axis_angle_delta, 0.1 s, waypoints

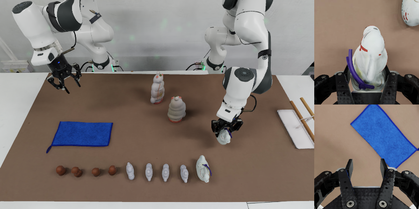R 487 -407 261, 18 19 -97, 71 -71 -1, 54. L 640 301 93, 22 3 -97, 5 -100 -1, 57. Camera 1036 -40 875, -59 2 -80, 1 100 2

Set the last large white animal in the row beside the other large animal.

right position: 0.0 0.0 0.0; rotation: -0.25 -0.68 0.69 0.5; gripper: 5.4
left position: 6.2 -0.8 -0.7; rotation: -0.48 0.88 -0.07 1.4; gripper: 1.6
